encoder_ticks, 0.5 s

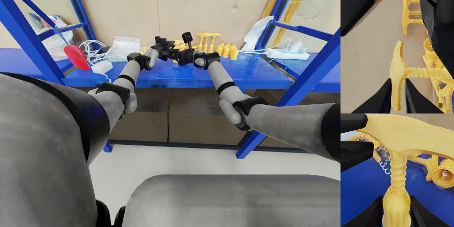R joints -41 -8 -4 -65 3 25 -32, 783 26 31, 73 65 -21, 67 -74 1, 29. L joints -50 4 -4 -48 -66 -40 0, 767 48 99, 73 -67 9, 8 -4 -100, 14. Torso joints 279. Base. Camera 64 62 287, 71 0 -71, 0 -100 0
1578,1956,1999,1309,2084,2336,1683,29,1475,2092,1997,1503,1294,1592,2052,14,279,0,0,2048

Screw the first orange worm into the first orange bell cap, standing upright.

1577,1958,1999,1307,2085,2347,1685,10,1477,2077,2038,1516,1251,1570,2058,0,279,0,0,2048
